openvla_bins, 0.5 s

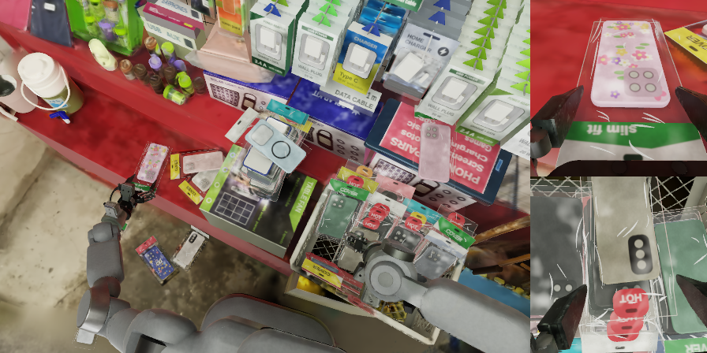R 276 170 994, 13 -7 99, -95 -31 10, 88. L -470 5 1450, 23 -67 70, 96 25 -8, 88. Camera 1392, 0 -32 -95

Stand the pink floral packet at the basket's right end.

128 128 128 128 128 128 255 129 127 131 128 127 127 135
